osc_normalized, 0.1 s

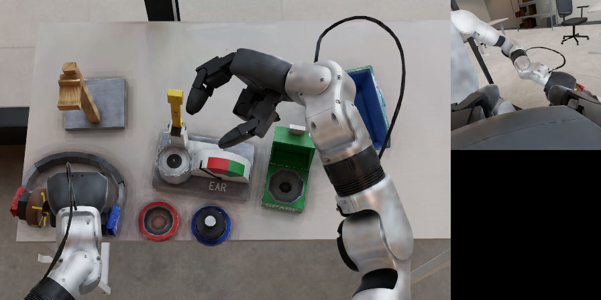R 347 14 276, -62 76 -20, 78 58 -21, 55, tips -28 53 130, -29 118 127, -56 47 56. L 289 203 31, -17 7 -98, 98 -11 -18, 62, tips 14 42 127, 14 113 132, 44 34 51. Camera 39 1 1029, 34 -1 -94, -3 -100 0

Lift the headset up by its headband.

[0.000, 0.000, 0.000, 0.000, 0.000, 0.000, -0.25, 0.000, 0.000, 0.000, 0.000, 0.000, 0.000, 0.000, 0.000, 0.000, 0.003, -0.001, 0.002, -0.008, -0.009, -0.001, -0.61, 0.000, 0.000, 0.000, 0.000, 0.000, 0.000, 0.000, 0.000, 0.000]
